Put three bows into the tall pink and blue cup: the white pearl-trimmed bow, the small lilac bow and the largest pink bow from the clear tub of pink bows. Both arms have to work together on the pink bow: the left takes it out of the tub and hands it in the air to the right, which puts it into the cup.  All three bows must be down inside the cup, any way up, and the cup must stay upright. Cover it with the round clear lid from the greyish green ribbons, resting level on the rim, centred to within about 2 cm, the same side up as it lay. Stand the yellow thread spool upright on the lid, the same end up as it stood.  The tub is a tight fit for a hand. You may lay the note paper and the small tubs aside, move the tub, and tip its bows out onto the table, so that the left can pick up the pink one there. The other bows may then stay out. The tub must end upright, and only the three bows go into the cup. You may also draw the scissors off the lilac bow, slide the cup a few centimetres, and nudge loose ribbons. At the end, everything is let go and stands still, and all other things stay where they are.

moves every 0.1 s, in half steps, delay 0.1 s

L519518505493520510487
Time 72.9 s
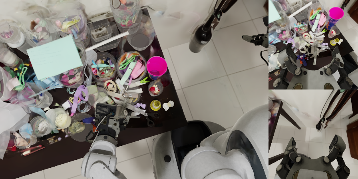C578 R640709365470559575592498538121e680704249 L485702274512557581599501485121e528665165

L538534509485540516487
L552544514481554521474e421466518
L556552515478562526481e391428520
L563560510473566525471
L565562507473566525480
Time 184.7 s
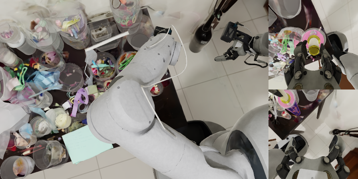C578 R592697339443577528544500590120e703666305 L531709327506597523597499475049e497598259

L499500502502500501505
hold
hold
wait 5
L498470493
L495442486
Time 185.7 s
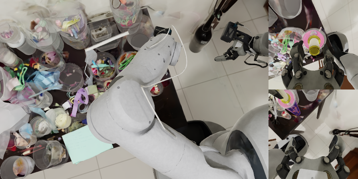C578 R592697339443577528544500590120e703666305 L530708326505597523597500476062e496597256

L491428478501500498506
L487430470501500498506
L472432448500500500539
L458434430500502500537
L460448437501500498540e463516396
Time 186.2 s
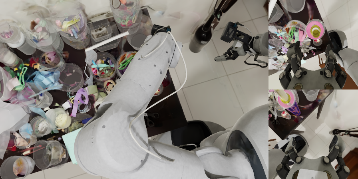C578 R592697339443577528544500590120e703666305 L525692317505597523597500476089e492592243

L471460453501500498523e470526417
L488480476501500498512
L499494494
hold
hold
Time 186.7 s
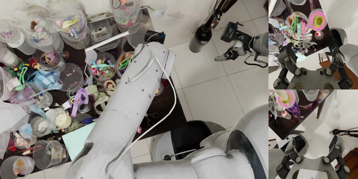C578 R592697339443577528544500590120e703666305 L520686310506597523597500476120e487595228

hold
hold
hold
hold
hold
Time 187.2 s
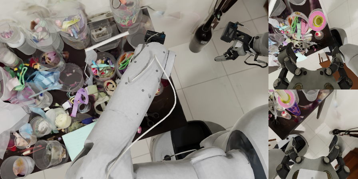C578 R592697339443577528544500590120e703666305 L520686309506597523597500476120e487595228

hold
hold
hold
hold
hold
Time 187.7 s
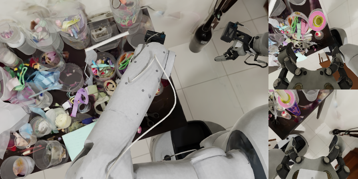C578 R592697339443577528544500590120e703666305 L520686309506597523597500476120e487595228

done
